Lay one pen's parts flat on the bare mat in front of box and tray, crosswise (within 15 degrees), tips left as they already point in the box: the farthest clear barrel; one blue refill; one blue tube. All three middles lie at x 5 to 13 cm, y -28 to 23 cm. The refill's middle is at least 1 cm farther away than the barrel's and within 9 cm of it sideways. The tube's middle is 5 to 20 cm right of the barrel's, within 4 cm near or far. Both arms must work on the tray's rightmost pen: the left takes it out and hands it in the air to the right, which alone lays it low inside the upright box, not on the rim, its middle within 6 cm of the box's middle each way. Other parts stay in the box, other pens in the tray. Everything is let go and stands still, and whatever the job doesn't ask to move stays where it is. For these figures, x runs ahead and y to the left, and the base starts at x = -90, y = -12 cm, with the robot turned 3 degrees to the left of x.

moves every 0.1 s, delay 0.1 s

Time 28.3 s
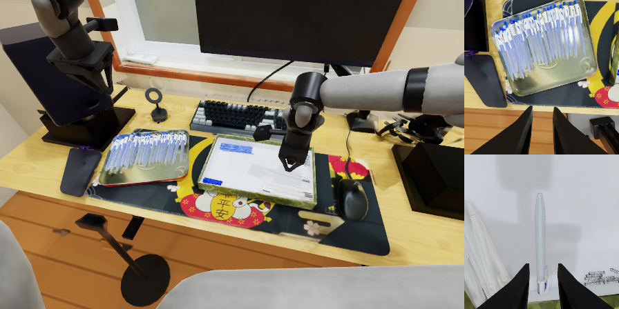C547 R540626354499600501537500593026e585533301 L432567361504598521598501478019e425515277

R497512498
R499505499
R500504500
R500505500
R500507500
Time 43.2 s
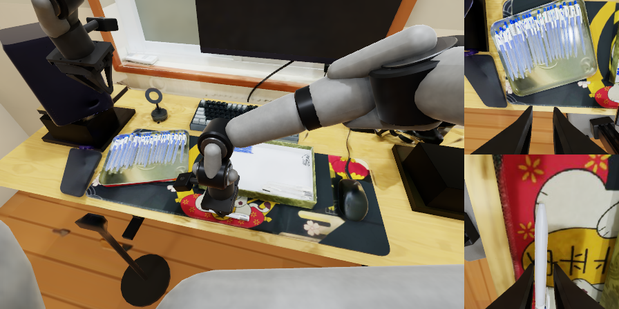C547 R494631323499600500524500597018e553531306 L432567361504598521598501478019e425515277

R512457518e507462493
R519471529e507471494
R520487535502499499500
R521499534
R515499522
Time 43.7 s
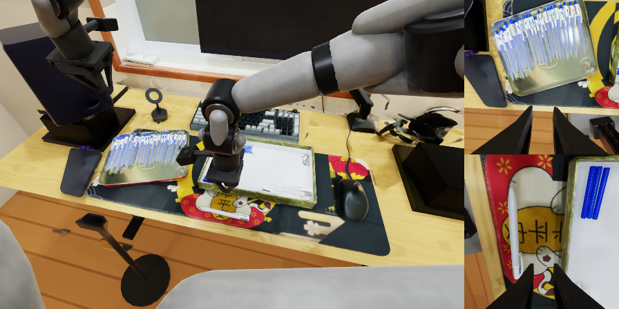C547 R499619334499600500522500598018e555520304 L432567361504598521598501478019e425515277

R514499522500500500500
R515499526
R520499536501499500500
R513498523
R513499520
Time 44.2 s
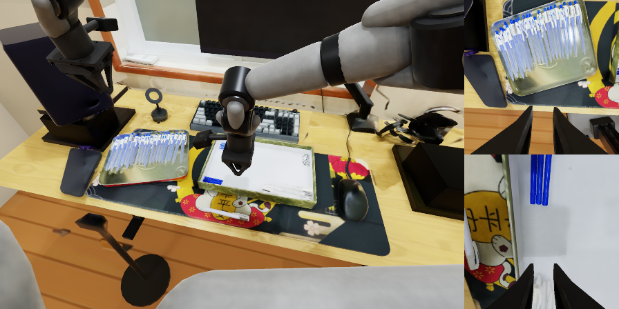C547 R505618346499600501520499598018e555519304 L432567361504598521598501478019e425515277

R515499526
R521499536500500499500
R513499521
R509500518500499500500e501506502
R509501522499498501500e500509503
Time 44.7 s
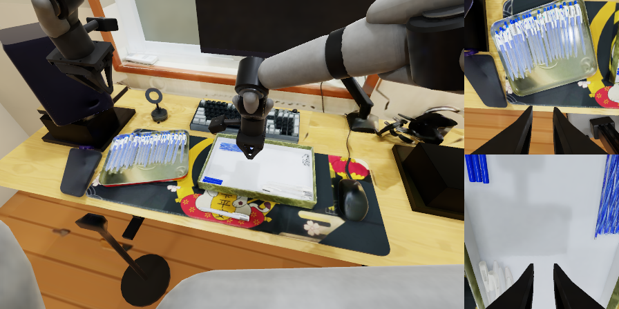C547 R513618359500600501519499598018e555520304 L432567361504598521598501478019e425515277

R517501532500499501500
R512501520
R507508514
R503515512
R507516515499499500500
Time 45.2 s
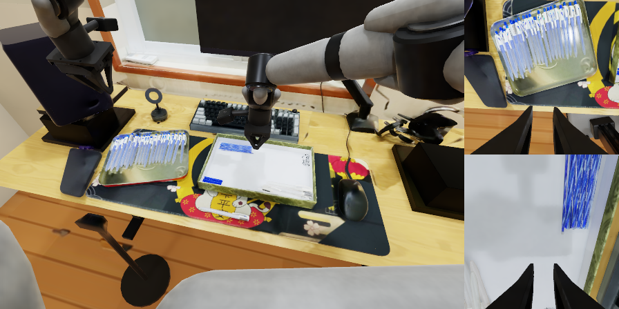C547 R518619370500600501517499598018e553523305 L432567361504598521598501478019e425515277

R507512512
R501508507
R498509502
R498510500
R498510499
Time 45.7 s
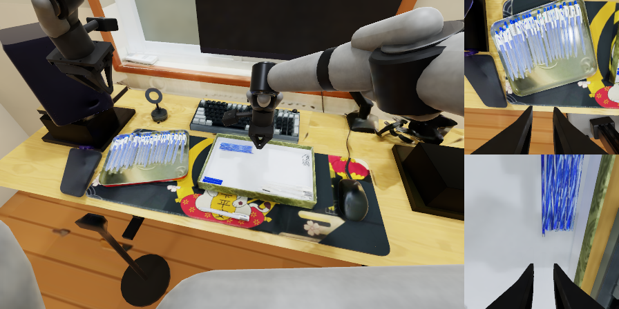C547 R521625375500600501516499599018e550529306 L432567361504598521598501478019e425515277

R498509500
R499508501
R499508501
R499507500
R498504500
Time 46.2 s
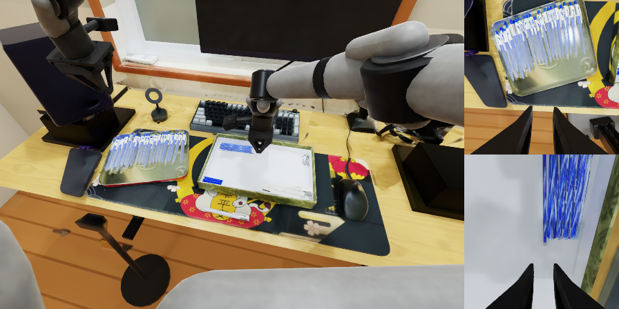C547 R521629375500600500517500599018e549532306 L432567361504598521598501478019e425515277

R498502500
hold
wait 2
R497503502
R495505502
R493506501
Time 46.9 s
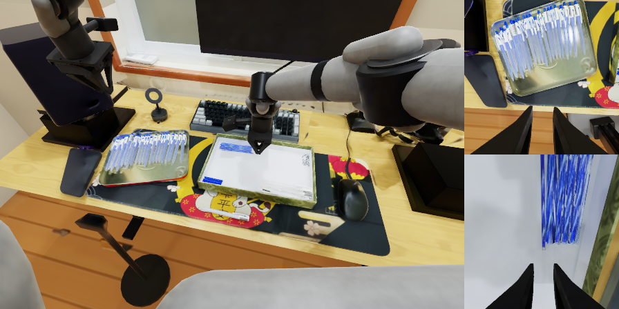C547 R520630376500600501517499599018e548534307 L432567361504598521598501478019e425515277

R492506500
R493506500
R495504499
R497504498
R499504499
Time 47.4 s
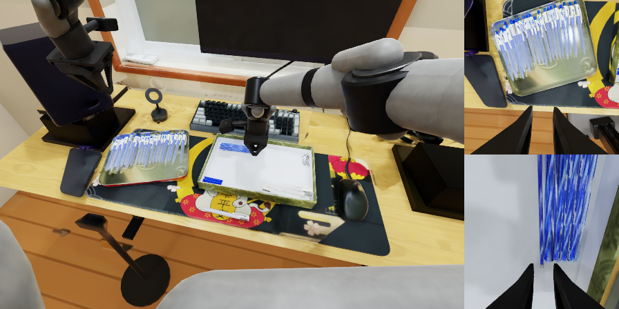C547 R518633376500600501516499599018e545536306 L432567361504598521598501478019e425515277

R500503499
R500502499
R500502498
R500502498
R500503498
R500502498
R500502498
R500502498
R500502498
R500502498
R500502498
R500502498
R500502498
R500502498499499500481
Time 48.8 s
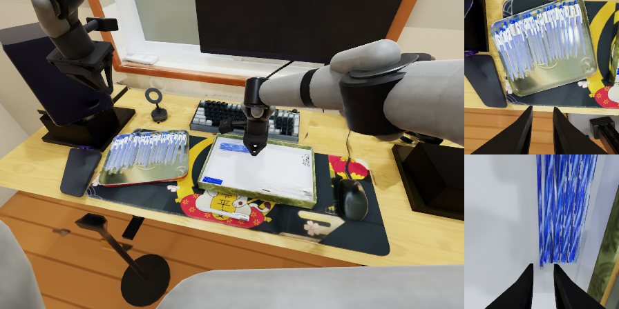C547 R518633376500600501517499599018e545536306 L432567361504598521598501478019e425515277

R500502498499499500481
R501502500500500500492
R501502499
R501502499
R501502499
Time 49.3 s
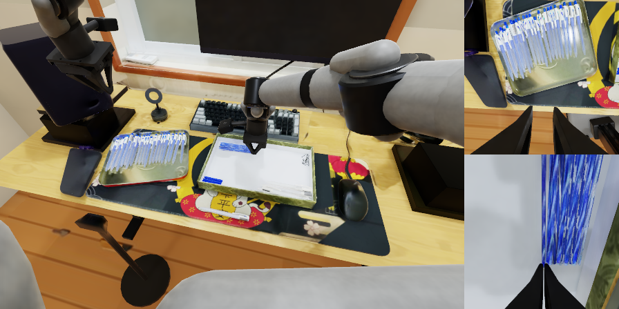C547 R517633376500600500516500599001e545534306 L432567361504598521598501478019e425515277

R501502499
R501502499
R501502499
R501502499
R501494499
R501485499
R500469497
R503456498
R506465497
R505480495
R504492492
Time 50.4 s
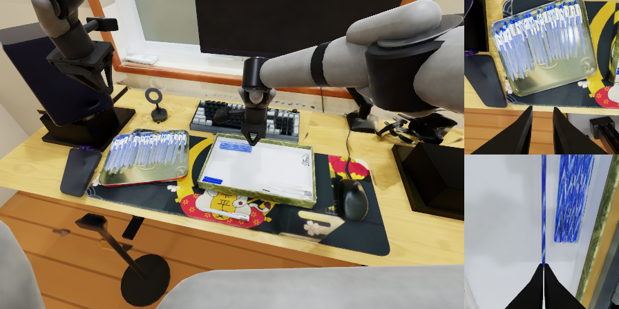C547 R515621372499600500515500599001e549527306 L432567361504598521598501478019e425515277

R503493493
R503491496
R504491497
R504492496
R504492496
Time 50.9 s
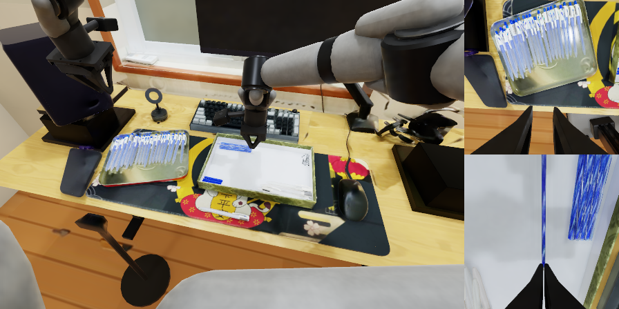C547 R515620369499600499515501599001e552524305 L432567361504598521598501478019e425515277

R504493499
R504495501
R504496502
R504496502
R504496501
R504496501
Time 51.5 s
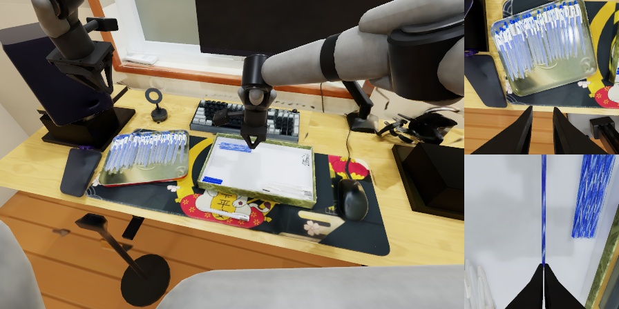C547 R515619368499600499515501599001e553523305 L432567361504598521598501478019e425515277

R503496501
R501498500
hold
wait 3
R498499489
R495499477500501500499
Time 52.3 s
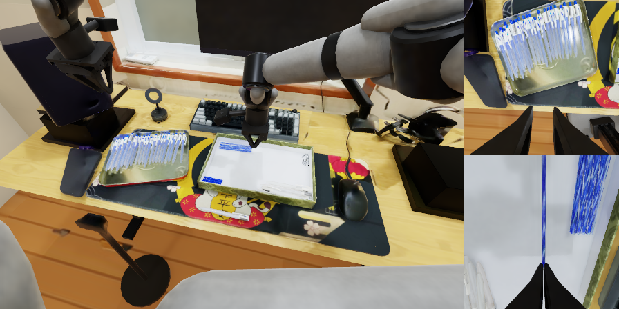C547 R516618367500600500516500599001e554522305 L432567361504598521598501478019e425515277

R493499468
R495498466500502500499
R496498466501503500499
R498498480
R495498480
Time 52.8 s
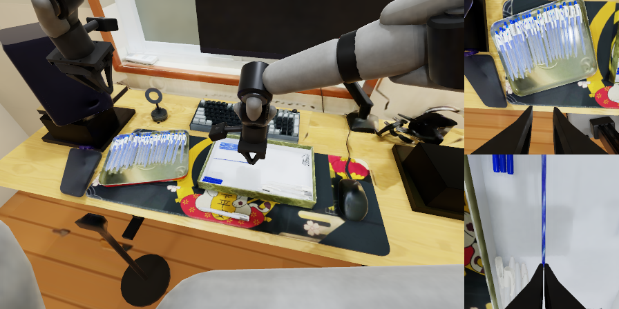C547 R513619351500600500518500598001e560519304 L432567361504598521598501478019e425515277

R494497474501502501499
R490498463499502501499e517506500
R493498477e512507501
R496503477499502501499
R496505470500503500499
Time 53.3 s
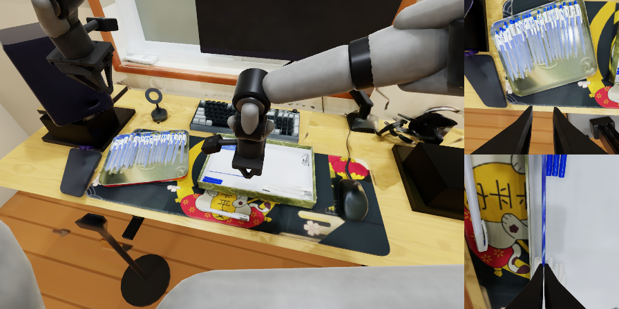C547 R511618339500600502522498598001e566521304 L432567361504598521598501478019e425515277

R491505461499502501499
R493503475
R498512490
R501520498
R500524495
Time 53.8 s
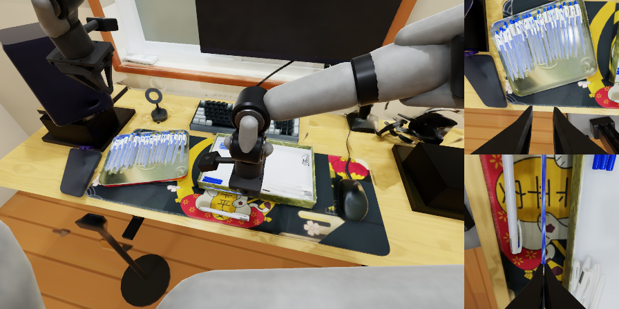C547 R510622327500600500524500597001e568524304 L432567361504598521598501478019e425515277

R495518496
R493513498
R495509500
R497508501
R497508502
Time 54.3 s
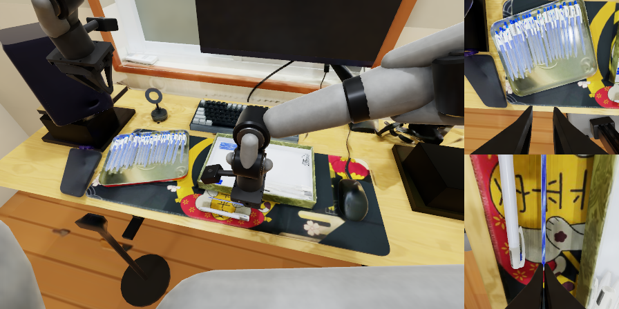C547 R510629325500600500524500597001e567529305 L432567361504598521598501478019e425515277

R497509502
R496508502e492501501
R496508502e492500501
R496505501
R494501501
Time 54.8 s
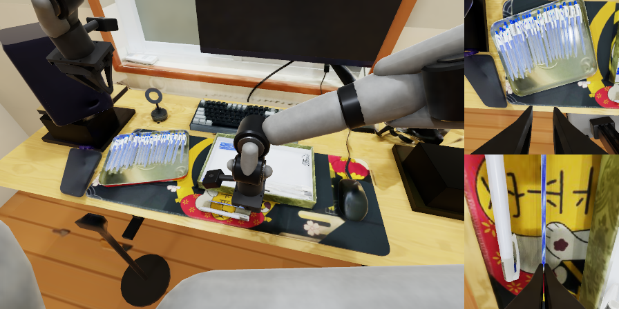C547 R510633326500600501524499597001e566531305 L432567361504598521598501478019e425515277

R496500500
R496500500
R497500500
R496500500
R498500501
R498500500
hold
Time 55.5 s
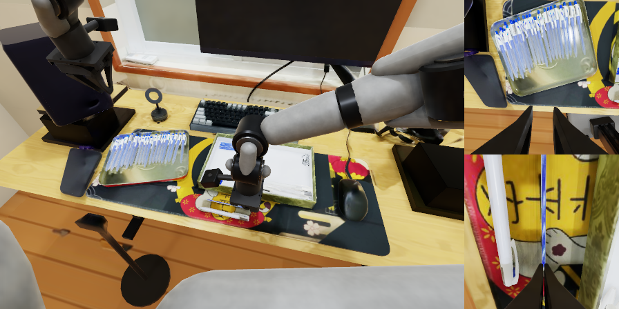C547 R509633326499600501524499597001e566531305 L432567361504598521598501478019e425515277

hold
R499500500500500500514
R500500500500500500514
R500499499500500500512
hold
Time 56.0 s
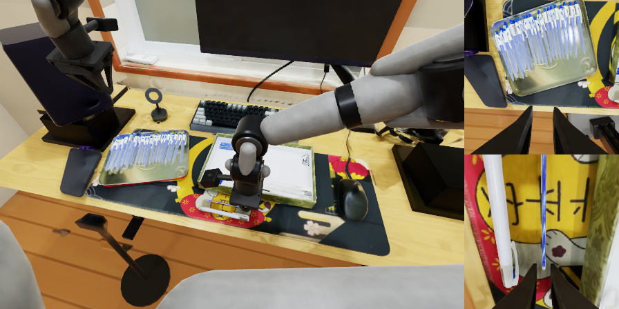C547 R509633326499600501524499597013e565531305 L432567361504598521598501478019e425515277

hold
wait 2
R500489500
R500480500
R497465506
R494456513
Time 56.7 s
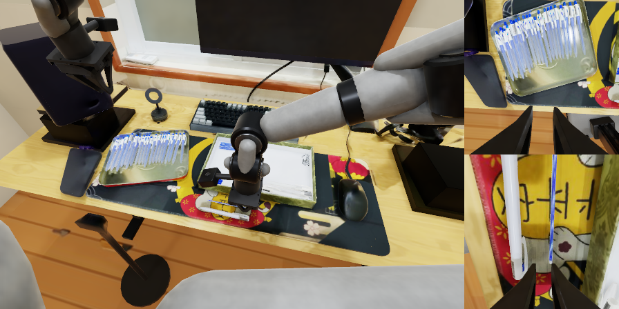C547 R508627326499600500524500597014e564528305 L432567361504598521598501478019e425515277

R484468521501501500500
R479485526
R478496526500501499500
R475498523
R473499525
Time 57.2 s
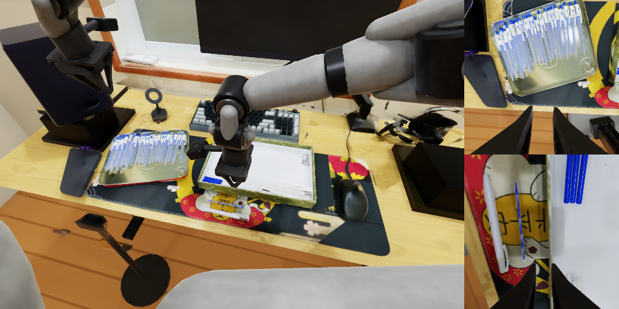C547 R501619336499600501526499597014e558524305 L432567361504598521598501478019e425515277

R474499524500500500500
R479507518
R484513512
R488516508
R490513506
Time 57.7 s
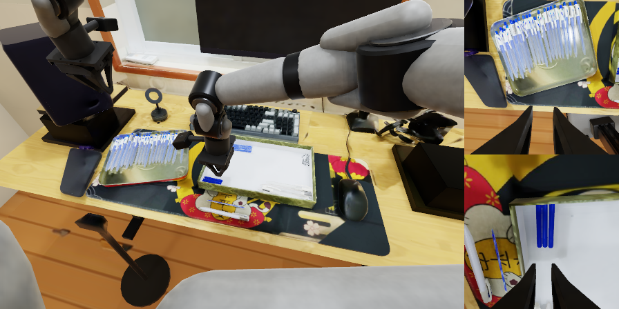C547 R491622346499600501527499596014e545528306 L432567361504598521598501478019e425515277

R492509505500500500500
R495508502
R498508501
R500508500
R500507501
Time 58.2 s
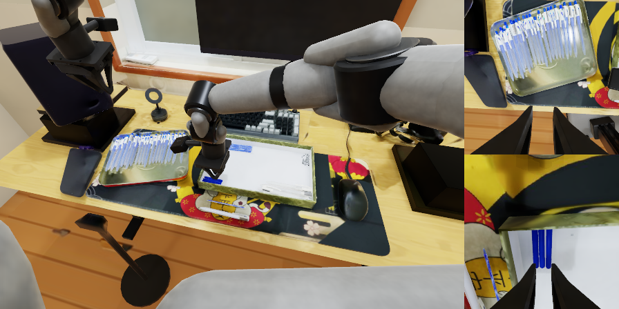C547 R489627348499600501527500596014e541532306 L432567361504598521598501478019e425515277

R499507501
R499507501
R499505501
R500501502
R500499502
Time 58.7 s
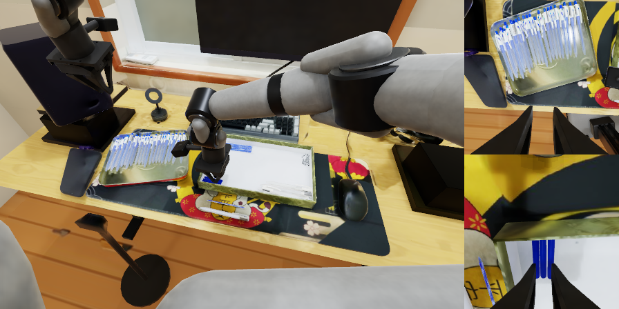C547 R489630347499600500527500596014e540534306 L432567361504598521598501478019e425515277

R500499502
hold
R500499502
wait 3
R501500503500501500500
R502502505
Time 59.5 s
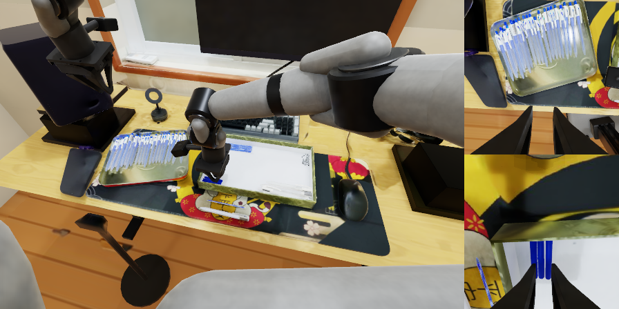C547 R489630348499600501527499596014e540534306 L432567361504598521598501478019e425515277

R501503505
R500504502
R499503500
R500503500
R501502503
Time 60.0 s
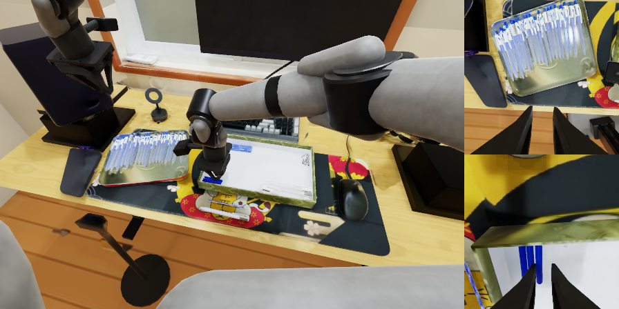C547 R489631350499600501528499596014e539535306 L432567361504598521598501478019e425515277

R502502504
R502502502
R501502500
hold
hold
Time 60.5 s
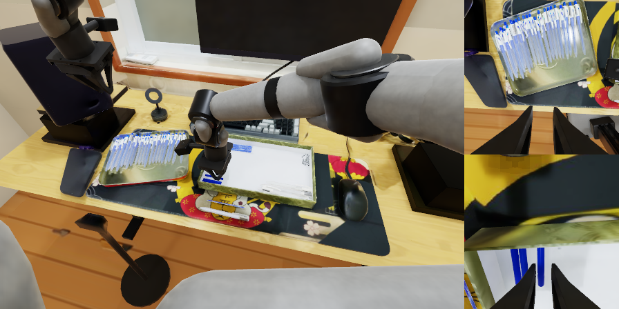C547 R490632351499600501528499596014e538536305 L432567361504598521598501478019e425515277

hold
hold
R500499500499501500492
R500499500499501500492
hold
hold
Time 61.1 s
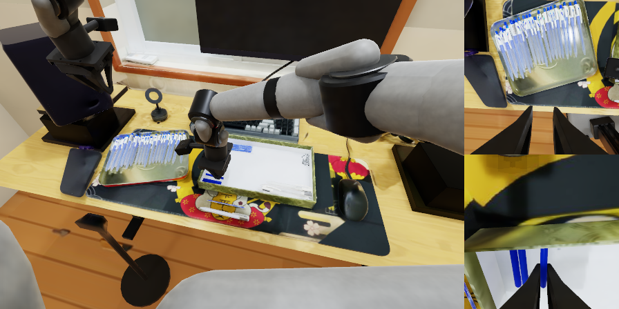C547 R490633352499600501528500596006e538535305 L432567361504598521598501478019e425515277

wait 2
R500491499500500500507
R500483500
R502470498
R507461498
R511471497
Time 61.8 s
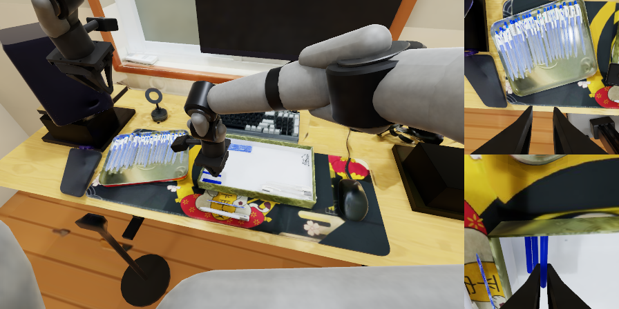C547 R489624348499600499527502596006e540531305 L432567361504598521598501478019e425515277

R512484500
R512494497
R510494497
R509493498
R508494498
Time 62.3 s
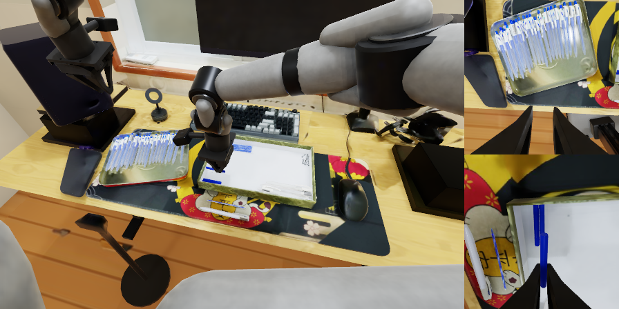C547 R492619347499600500527501596006e546526306 L432567361504598521598501478019e425515277

R509494497
R507495498
R506496501
R504497502
R503497501
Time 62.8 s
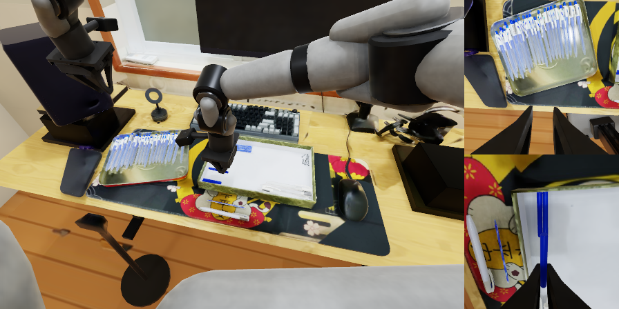C547 R494618345499600500527501596006e548525306 L432567361504598521598501478019e425515277

R503497501
R503497502
R503498502
hold
hold
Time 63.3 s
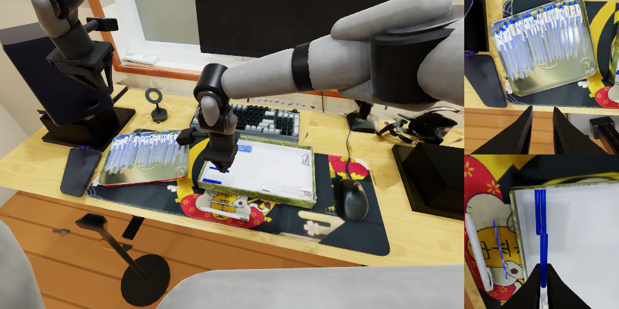C547 R494618346499600500528500596006e549525306 L432567361504598521598501478019e425515277

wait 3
R507499492
R515499484
R523500478500499500500 L504506502
R529500477 L508512503499498500500e509491503
R528500477 L510516503499497500500e511489503
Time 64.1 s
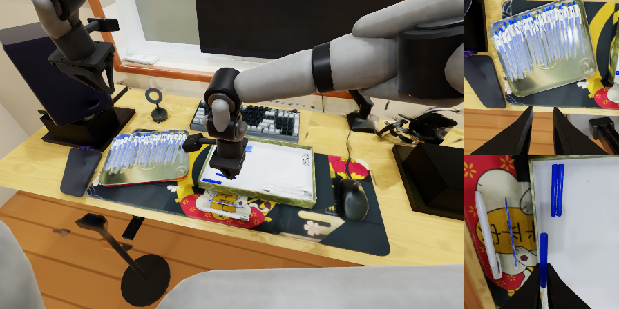C547 R502618337500600500526500597006e558523305 L433571361505598520598499479019e426515278

R526499478500500500500 L514516506501496500500
R526500477 L518515511503495499500
R526499475501499500500 L519526507500495499500
R517499485 L511520503499497500500e512495507
R516502486e517498494 L511520504500497500500e513494507
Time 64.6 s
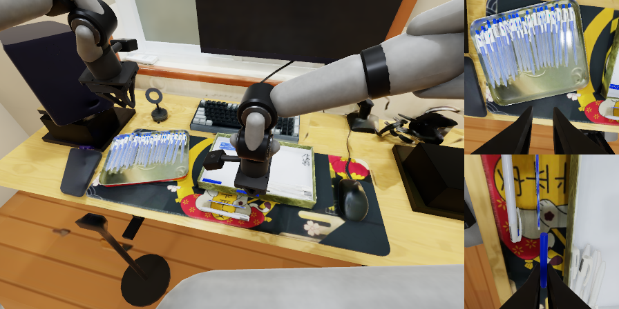C547 R514618325501600500525500597006e571519302 L441583363504598519599498486019e431514281

R519505483 L517518509502495499500
R524508473499499501500 L523522511502494499500
R516505484 L514518504
R507513495 L512522502499497500500e513501510
R502523501 L514526505499495500500e518500512
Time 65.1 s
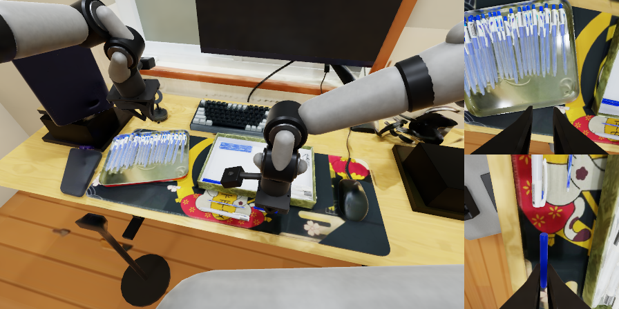C547 R522620318500600501524500597006e578519299 L448593366504598521600497494019e436516286

R503532497e494516506 L521528508500495499500
R501521496e493508505 L519514508501498498500
R496511500 L513518504500497500500
R496510503 L512525505500493500500e519504512
R497513503 L517531507500493500500
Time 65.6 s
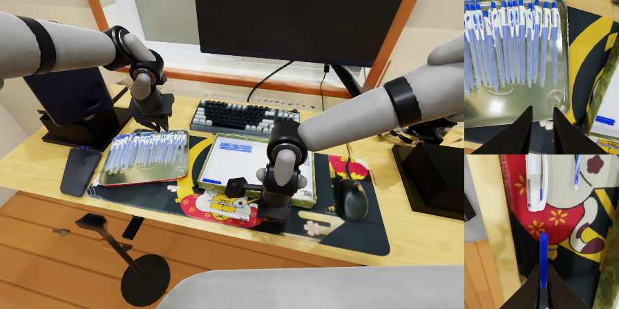C547 R523630317500600501525500597006e577523301 L454605369504598521600495503019e442518291

R498510500 L516517506
R498505501 L509517506
R498501502e493495501 L503521506
R498501502e492493501 L502526505
R498500502 L508522503
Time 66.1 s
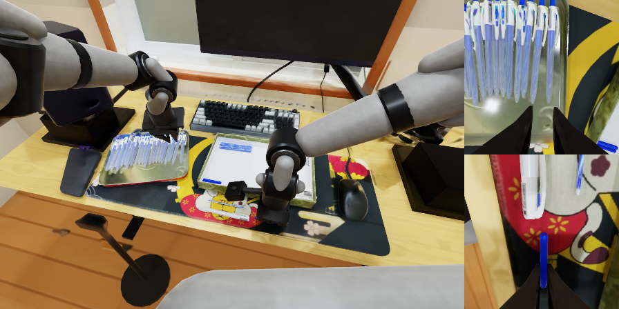C547 R524633317500600501524499597006e576525301 L458616371502598520600496506019e448523296

R496500502 L508514505
R497500500 L504511505
R498500499 L502509505
L503509503
Re493492500 L503508503
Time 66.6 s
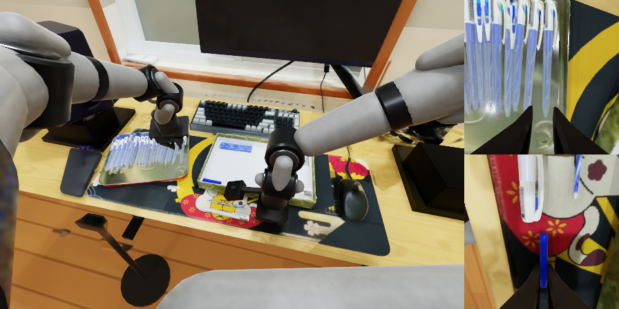C547 R523633318500600501524499597006e575524301 L460622372503598520600496506019e450528298

Re492492500 L503507503
R500498501 L502507503
L502506503
L502503503
L502501502
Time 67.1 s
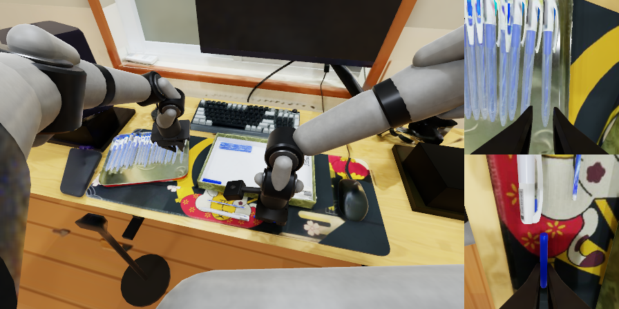C547 R523633318500600501524499597006e573522301 L460625373503598520600496506019e452530299

L502499502
L501499502
L501500502
L501500501
hold
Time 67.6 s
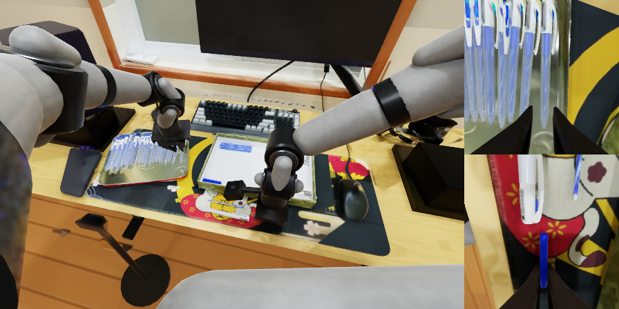C547 R523633318500600501524499597006e573522301 L460625373503598521600495506019e452530299

hold
hold
R500499500500500500524 L501507498500499498500
R500499500500500500524 L502515497500499497500
R500488500500500500516 L501520497
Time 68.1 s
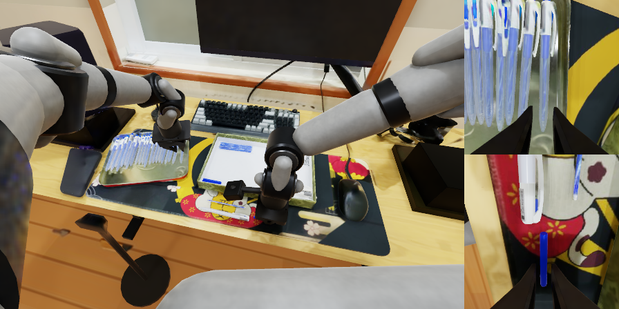C547 R523633318500600501524499597021e573521301 L461627374505598521600494506019e452531299

R500476499 L500518500
R500465501 L501508502
R502461505 L502502501
R502461507 L501502500
R502476503 L501502500
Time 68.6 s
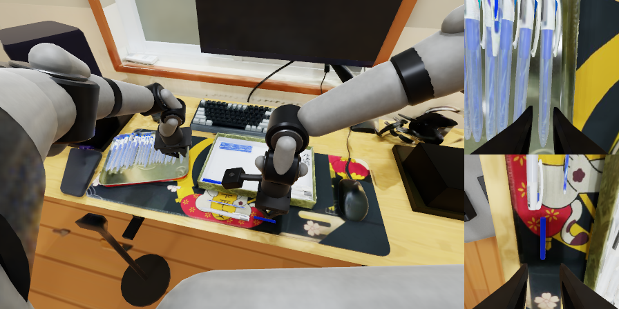C547 R522618318499600501524499597029e575512297 L461632373505598521600493507019e453534300

R501481507497506505500
R501482508493510508500 L501502499
R502483510496509507500
R503486512498508506500
R501489509496507506500
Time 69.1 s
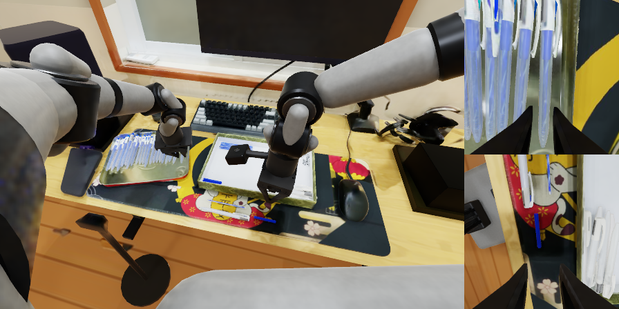C547 R522611321491599495533508594029e578508294 L461632374506598521600493507019e453535300

R500489511497507506500
R501491509498506504500
R501493506498505504500
R500493507498504503500
R501493507498504503500
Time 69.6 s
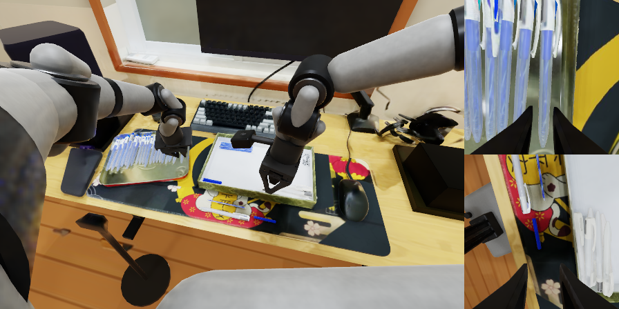C547 R522607325482598491541516590029e581507292 L461632374506598521600493507019e453535300

R500493506498504504500
R502494505498504503500
R503497504499503502500
R501498502
hold
